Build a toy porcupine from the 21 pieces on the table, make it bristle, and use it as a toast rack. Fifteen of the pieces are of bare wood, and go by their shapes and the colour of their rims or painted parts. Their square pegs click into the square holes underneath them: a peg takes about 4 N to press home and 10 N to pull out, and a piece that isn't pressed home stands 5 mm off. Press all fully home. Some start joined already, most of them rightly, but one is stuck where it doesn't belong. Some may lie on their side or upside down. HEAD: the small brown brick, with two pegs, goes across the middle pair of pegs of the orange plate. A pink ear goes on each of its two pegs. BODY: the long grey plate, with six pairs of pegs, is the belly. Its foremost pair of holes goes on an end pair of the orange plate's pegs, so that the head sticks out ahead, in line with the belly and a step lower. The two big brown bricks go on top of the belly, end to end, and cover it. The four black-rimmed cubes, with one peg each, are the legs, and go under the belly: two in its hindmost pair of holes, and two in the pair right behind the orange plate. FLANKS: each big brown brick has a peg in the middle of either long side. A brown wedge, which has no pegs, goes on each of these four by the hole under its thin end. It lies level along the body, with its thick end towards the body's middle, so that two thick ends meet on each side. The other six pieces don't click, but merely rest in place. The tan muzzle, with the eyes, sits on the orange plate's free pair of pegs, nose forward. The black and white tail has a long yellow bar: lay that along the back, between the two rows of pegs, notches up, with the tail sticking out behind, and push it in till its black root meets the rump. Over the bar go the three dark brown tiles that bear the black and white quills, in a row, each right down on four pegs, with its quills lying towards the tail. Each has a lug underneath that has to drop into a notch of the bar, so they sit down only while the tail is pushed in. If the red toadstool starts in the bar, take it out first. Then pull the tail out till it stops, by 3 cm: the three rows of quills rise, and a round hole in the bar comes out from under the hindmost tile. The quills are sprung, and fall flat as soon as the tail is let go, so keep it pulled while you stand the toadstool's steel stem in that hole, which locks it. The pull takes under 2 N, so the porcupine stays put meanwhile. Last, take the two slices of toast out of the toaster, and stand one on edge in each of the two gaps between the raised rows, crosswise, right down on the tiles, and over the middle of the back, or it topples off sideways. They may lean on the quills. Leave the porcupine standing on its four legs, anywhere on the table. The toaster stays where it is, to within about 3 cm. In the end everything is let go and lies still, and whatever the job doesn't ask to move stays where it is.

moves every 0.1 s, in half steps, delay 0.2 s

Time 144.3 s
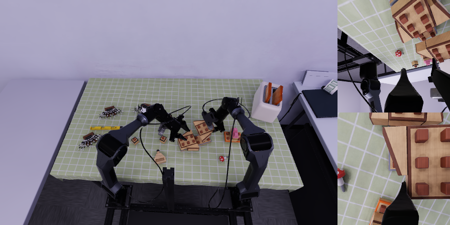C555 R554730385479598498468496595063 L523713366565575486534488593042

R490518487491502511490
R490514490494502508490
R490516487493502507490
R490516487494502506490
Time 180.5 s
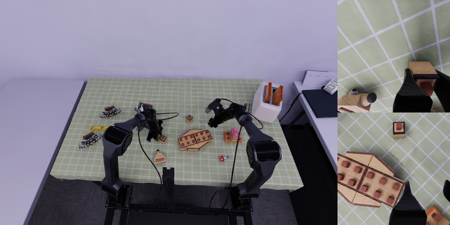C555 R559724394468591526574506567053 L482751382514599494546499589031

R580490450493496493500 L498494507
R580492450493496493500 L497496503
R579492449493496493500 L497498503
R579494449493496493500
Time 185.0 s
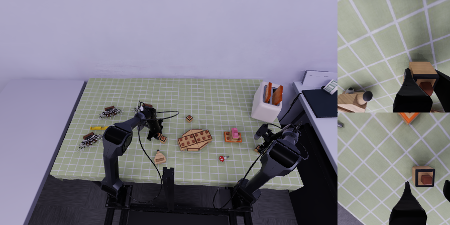C555 R623740359483598508572507570053 L482750384515599496545497589031

R493528510 L502516487494500500490
R493522510 L502514487
R493518510 L503512489
R491516511 L502512487
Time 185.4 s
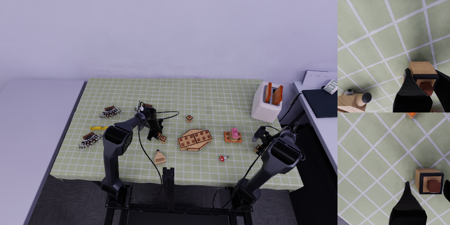C555 R623746359484599507571507570053 L482750384515599496545497589031

R491514511 L502512487
R491512508 L502512487
R493506507 L502512487
R493502507 L503512489
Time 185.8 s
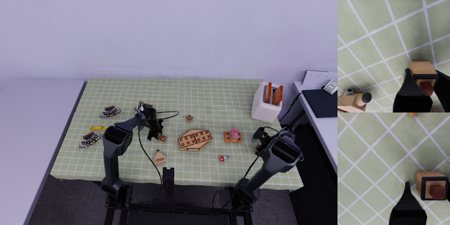C555 R623748360484599507571507570053 L482750384515599496545497589031

R493500507 L502510493496500501490
R493500507 L503508494
R493500507 L503504497
R494500506 L504502499
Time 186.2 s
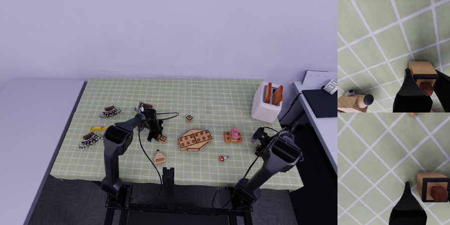C555 R622749360484599507571506570053 L482752383515599494545499589031

R496500504501500501460 L503500497
R497500503500500500460 L504498499
R499500501500500500461 L504498499
R500500500500500500470 L504498499
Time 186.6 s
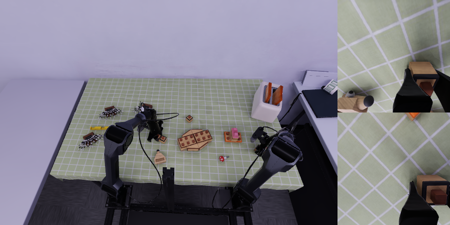C555 R622749360484598508571506570035 L482753383515599493545499589031

R501500499500502500470 L504498499
R501500499500502500470
hold
hold
hold
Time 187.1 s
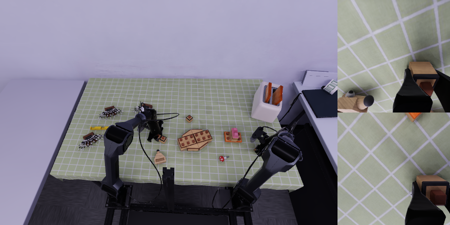C555 R621749361484598508571506571031 L483753382515599493545499589031

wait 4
R500488500 L499500501500500500515
R501476499 L499500501500500500515
R503452511501500499490 L497488503500500500512
R507430524504500496490 L494476503
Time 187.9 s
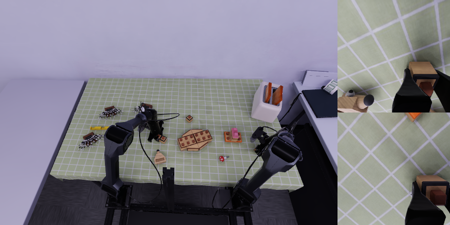C555 R621749361484598508571506570031 L483753382515599493545499589038

R501422541503500494490 L490450501
R492426549503500494490 L486428497
R481438555 L482426476500486492540
R475444558500500494490 L478438454502472484540
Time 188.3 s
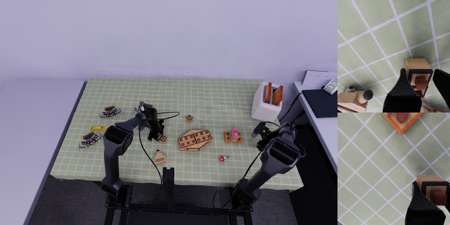C555 R622740365485598511572504569031 L483749383516599494546499589044

R468452559 L478460435502464479540
R464458560 L483476428500460475521
R457466559 L488488431502458473508
R453472557497502497490 L490490432505458473500
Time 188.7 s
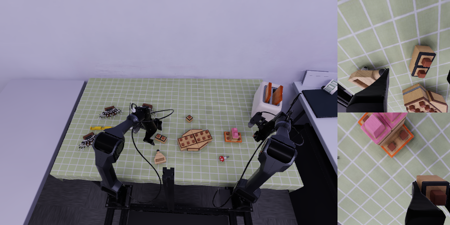C555 R617732376487598512572501569031 L480739376524597497533495594094

R450476554 L492496432505458473500
R448478553 L492498432505458473500
R446480550500502497490 L495504435505458473500
R441482549 L497508436505458473500
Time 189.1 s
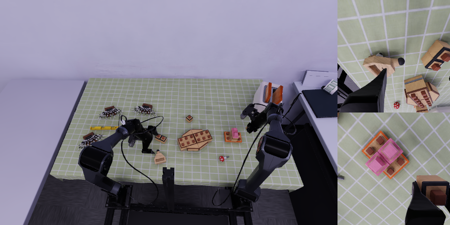C555 R608728386487598512573501569031 L477737365538592506509490599098

R440484547 L502520439505458473500
R439486546 L508528442505458473500
R436488543501502499490 L508522465504472482500
R434490539 L503512483503486492500
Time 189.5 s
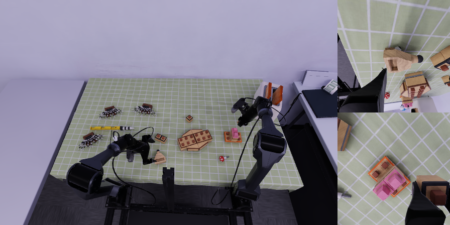C555 R597727395487598513573501568031 L476738354548586519483488598098

R433492537 L500502497
R432494536501502499490 L499502496
R430496534 L499504493
R429498533 L499504493
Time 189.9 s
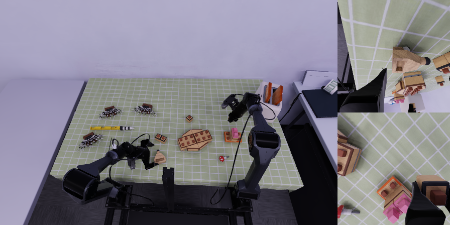C555 R583727402487598513574501567031 L477740352551582525473488595098

R427498529501502499490 L499504493
R428500526 L499502496
R428502523503502500490
R426504522
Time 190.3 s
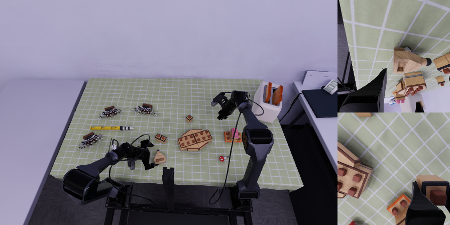C555 R570728406486598512574502567031 L477740351551582525473488596098

R425506520503502500490
R426506522
R426508519506502500490
R426512519
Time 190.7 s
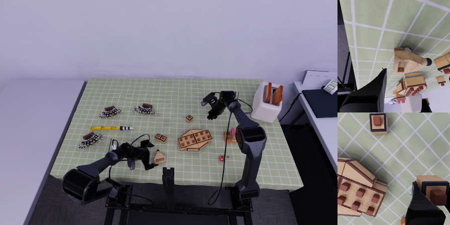C555 R558731407485598511575504566031 L477740351551582525473488596098

R426516516504500501490
R428520515
R455510514
R460512511
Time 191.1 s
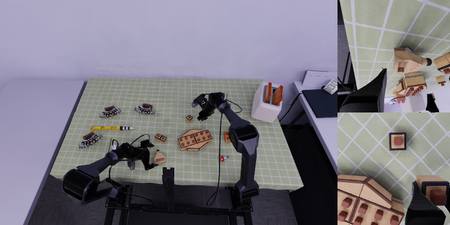C555 R545735408484598510575505566031 L477740351551582525473488596098

R465512509506500500490
R466516511506502500490
R476510510
R483510508
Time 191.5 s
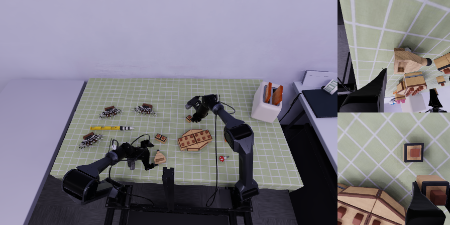C555 R538739407483598510575506566031 L477740351551582525473488596098

R490512507
R493514507
R496516504
R496514504501498496490
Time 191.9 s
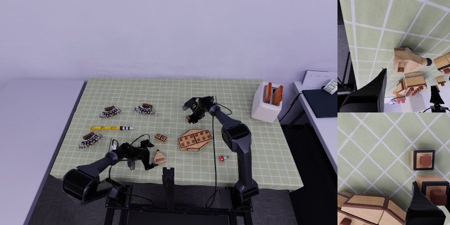C555 R534742407483598511575506565031 L477740351551582525473488596098

R496512504
R496512504
R497508506
R498502507
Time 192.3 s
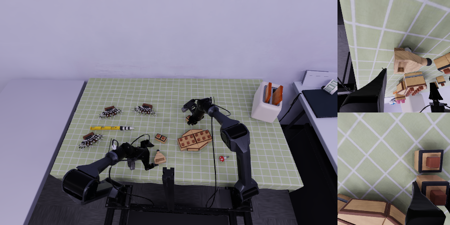C555 R533745406483598509575507566031 L477740351551582525473488596098

R501500507
R504498507
R504496507
R504496507
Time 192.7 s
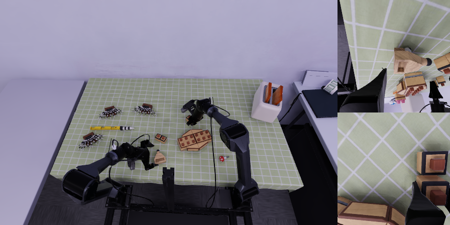C555 R532746406483598510575506566031 L477740351551582525473488596098

R504496507
R503496506
R500496506
R499496504
R497496503
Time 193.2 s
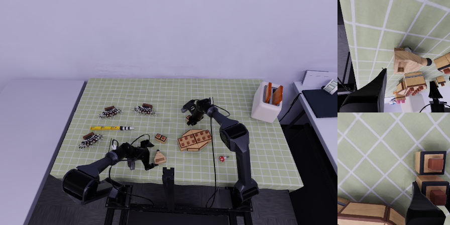C555 R533746407484598510575505566031 L477740351551582525473488596098

R499496501
R500496503
R500496503
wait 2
R497502503 L506508503
R496506504 L511518506
R496508504 L520530509
R496508504 L521534510
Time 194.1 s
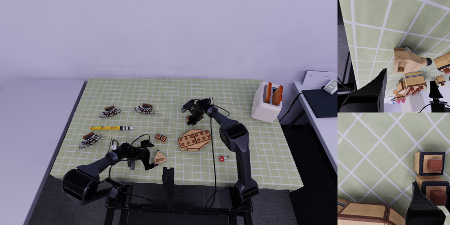C555 R532746407484598511575505566031 L477740351551582525474488596098

R497508503 L518532510
R497508503 L515528507
R497510500497500500490 L513524504
R499512499 L511522503
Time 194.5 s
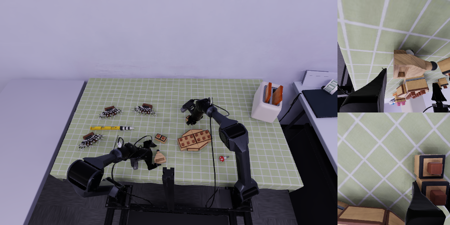C555 R532747408484598511575504566031 L480745353552582525473488596098

R499512499 L508520503
R497508497 L507518502
R497506497 L507516502
R499504499 L506514500
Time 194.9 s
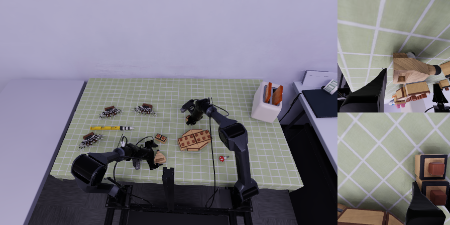C555 R532748408484598511575505566031 L482747354551582526473487595098

R499504499 L501510499
R499506499 L501508499
R499506499497500500490 L500506497
R497506500 L500506497
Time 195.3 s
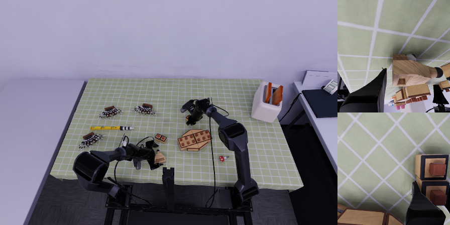C555 R532748408485598510575505566031 L482748354551582526473487595098

R497504500 L500506497
R500504497 L499506499
R500504497 L500504500
R500502497 L500502500500500500460
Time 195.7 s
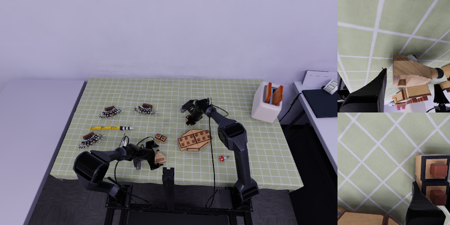C555 R532749409485598510575505566031 L482749354551582526473487595099

R501502496 L500500500501500499460
L500500500501500499460
L500500500500500500460
L500500500500500500460
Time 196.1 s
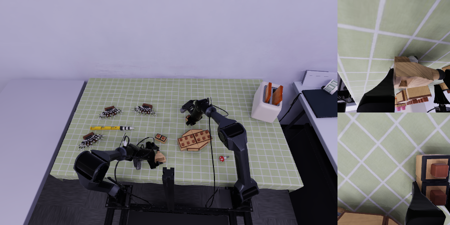C555 R532749409485598510575505566031 L482749354551582526473487595077

L500500500500500500460
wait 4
R500500497497500500515 L500488500
R500500497497500500515 L500476500
R501488499500500500513 L496470507508510506490
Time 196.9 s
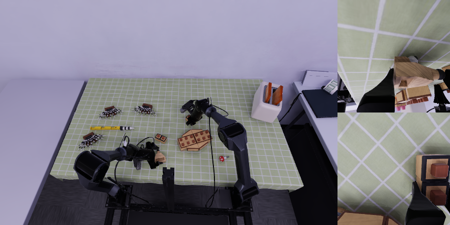C555 R532749409485598510575505566031 L482749354551582526473487595077

R503474503 L494466517521520510490
R506450500 L493470524530526513490
R509426497 L490474530534530517490
R504414482504500510537 L488476537535530519490
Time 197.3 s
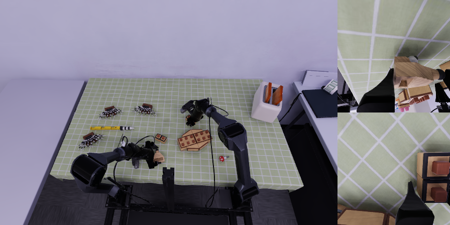C555 R532748408485598509575505566044 L481747354548584526480482596077

R502416470504500518537 L488474542539530520490
R498424460502500525522 L489472544539530520490
R496432453501500527500 L489468547541528519490
R495434452502500528500 L492466547542528520490
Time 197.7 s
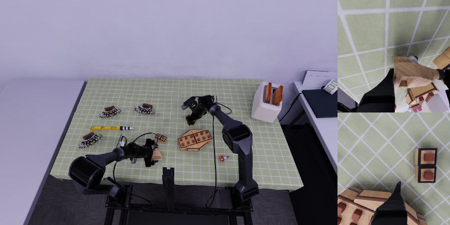C555 R532734403477597510574510566080 L479744358543584532501464593077

R492434452502500528500 L492464547542530520490
R491434453502500531500 L495462547542528520490
R489436452502500531500 L497460548544528519490
R491436450502500531500 L499456548544528519490
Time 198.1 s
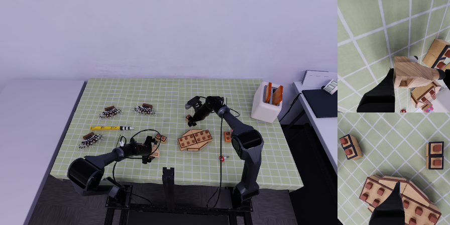C555 R531724395464593510572521566080 L477742362539583540519450585077

R489436449501500530500 L501454550544528519490
R488436448501500530500 L504452547544528519490
R488436445501500530500 L505448548545530518490
R487438443502500531500 L509446547545530518490
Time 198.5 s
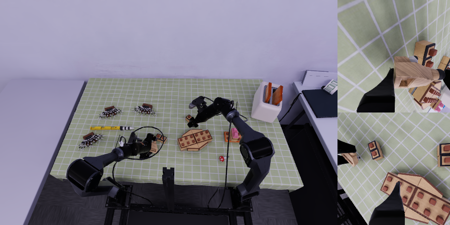C555 R529713387449585511568532566080 L476738367536579550537439570077

R487438443501498533500 L511442545546530519490
R485438445501498533500 L514440543546530519490
R485436445500498531500 L516438543546528516490
R484436443501500533500 L519436540546528516490
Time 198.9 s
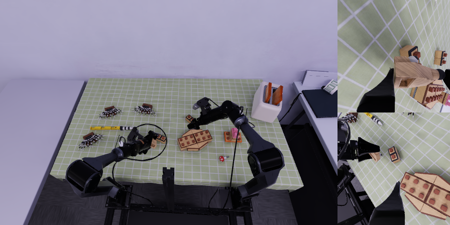C555 R528703378435575512562543566080 L477733372537572558555432550077

R484438443501500533500 L521434538546528516490
R481438443501500533500 L524432536548530518490
R480438445501498533500 L525430531548530518490
R475438443501498533500 L528428529549530516490
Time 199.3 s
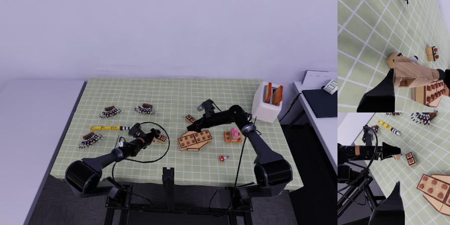C555 R525692369423562513554553566080 L480728375539564566568431526077

R474438442501498535500 L529426527548530515490
R468442444501498535500 L532426524548530515490
R463444444502500537500 L534424520549530513490
R474462464502500525500 L535424516549530513490
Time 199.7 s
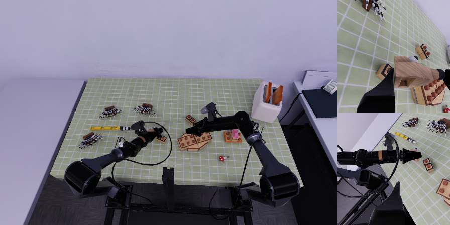C555 R522683360413547513544562566080 L483721377545555571577437500077

R485478484503500514500 L537422512549530513490
R496492501503502506500 L538424508549530513490
R500498506 L538424505548530512490
R500500506 L540424501549530511490
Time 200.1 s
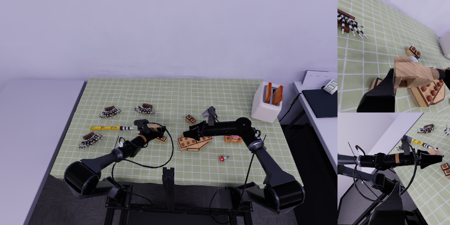C555 R518677353407536511534567566080 L488715378552544573581447475077

R500500506 L541424496549530511490
R501500504 L543424492549530511490
L541424488549530511490
L541426485549530511490
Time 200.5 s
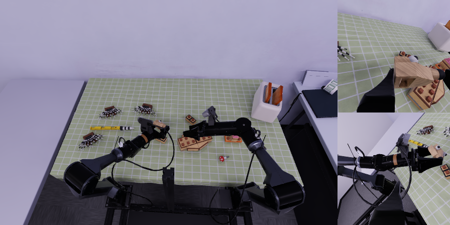C555 R518677354407535512534567566080 L493709376560534572579462452077

L543426481548530509490
L541428477549530508490
L541430474549530508490
L540432469549530508490
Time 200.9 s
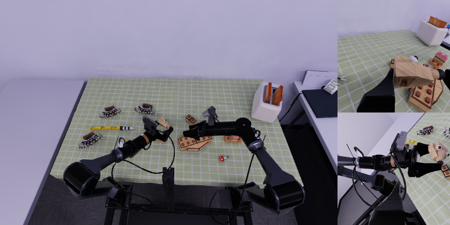C555 R518677354407535513534567566080 L499704372570525567572482433077

L539434465548530506490
L539434462548530506490
L537436461549530505490
L536438457549530505490
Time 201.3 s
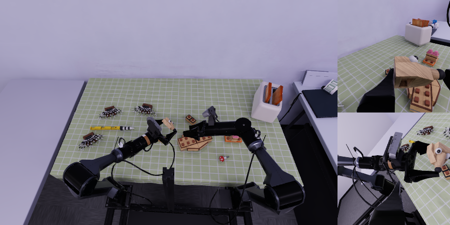C555 R518677354407535513534567566080 L504699367579517559560503420077

L535440455549530505490
L532444452548530503490
L530446451548528503490
L520452464535520499490
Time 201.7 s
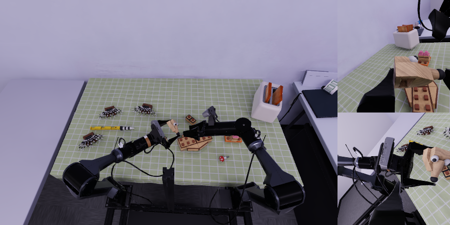C555 R518677354407535513534567566080 L509696360587510549545525414077

L517456466533518499490
L515460469531516498490
L515460469531516498490
L512462475525514498490
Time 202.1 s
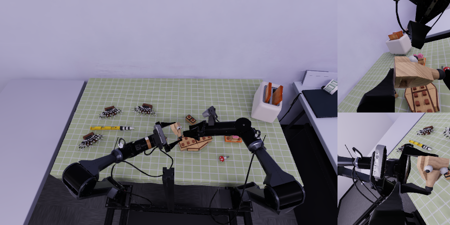C555 R518677354407535513534567566080 L512694354592506539534541415077

L510464479521512496490
L509466480521510496490
L509464480524510496490
L507464479524510496490
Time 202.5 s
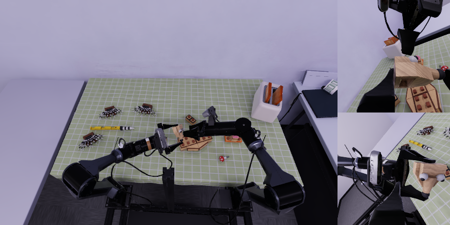C555 R518677354407535513534567566080 L513693351594505533526551418077

L509464477524512496490
L506466483520508495490
L504468490513506493490
L503470494510504493490
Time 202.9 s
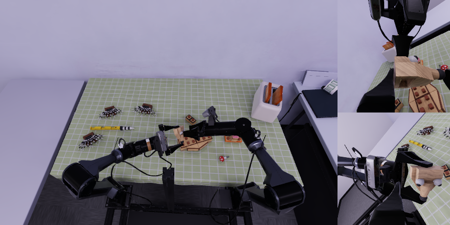C555 R518677354407535513534567566080 L514692348596504529522559422077

L501470496507502493490
L501470499507502493490
L501470499507502493490
L501476499504502493490
